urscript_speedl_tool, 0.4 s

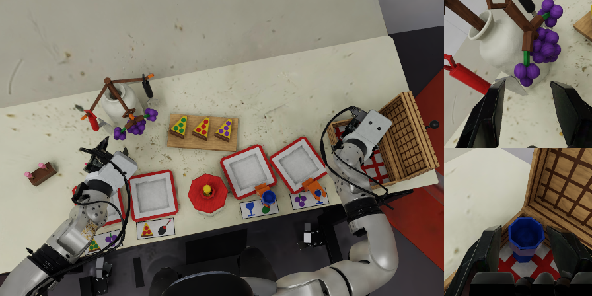R 330 882 319, 52 49 70, 80 0 -60, 41. L -220 825 250, 12 40 91, 70 61 -37, 39. Camera 935, 0 96 29, 100 0 0

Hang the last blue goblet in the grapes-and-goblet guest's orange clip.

speedl(in_tool([0.000, 0.000, 0.000, 0.02, -0.01, 0.00]), a=5) # right
rq_move(142) # right
speedl(in_tool([0.000, 0.000, 0.000, 0.00, 0.00, 0.00]), a=5) # left
rq_move(124) # left
